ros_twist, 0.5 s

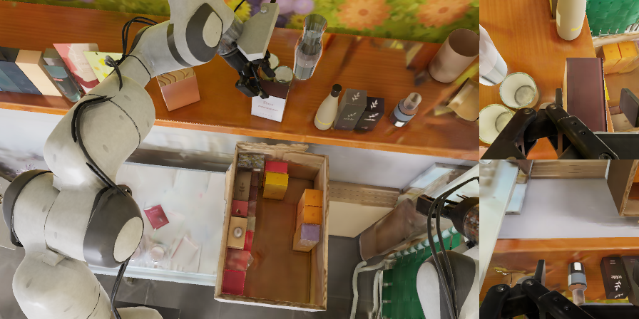R 348 -359 534, 49 1 -87, 1 100 1, 88. L 617 33 486, -10 -56 -82, -99 17 1, 61. Camera 68 37 1350, 37 4 -93, 12 -99 0

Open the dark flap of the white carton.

right_twist: {linear: {x: 0.000, y: 0.000, z: 0.000}, angular: {x: 0.00, y: 0.00, z: 0.00}}
right_gripper: {position: 0.088}
left_twist: {linear: {x: -0.001, y: 0.001, z: 0.000}, angular: {x: 0.00, y: 0.00, z: 0.00}}
left_gripper: {position: 0.062}
